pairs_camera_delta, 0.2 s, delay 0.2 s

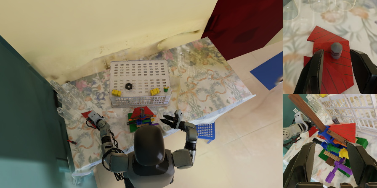R 134 149 1015, -87 -31 39, 48 -33 82, 40. L -344 154 1160, -65 -31 70, 67 -67 32, 35. Camera 1163, 0 -43 -90

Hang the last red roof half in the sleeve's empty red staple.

R: position x=+0 y=+0 z=+0 rotation rx=+0.1 ry=+0.0 rz=+0.0 grip=-1 | L: position x=-6 y=+0 z=+5 rotation rx=-0.8 ry=+0.1 rz=+0.5 grip=-1
